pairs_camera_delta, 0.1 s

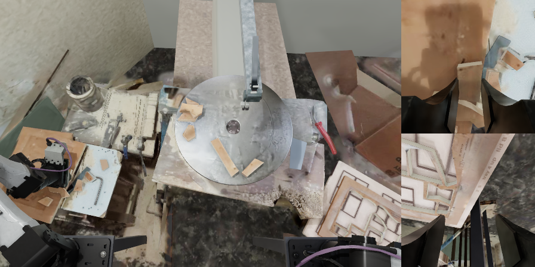R 596 412 907, 3 32 95, -23 92 -31, 70. L -505 157 1049, 6 -16 99, 99 16 -4, 29. Camera 738, 0 -32 -95

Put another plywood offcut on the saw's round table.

R: position x=+0 y=+0 z=+0 rotation rx=+0.0 ry=-0.1 rz=+0.0 grip=+1 | L: position x=+2 y=-2 z=-8 rotation rx=-1.4 ry=+0.7 rz=-0.8 grip=-17
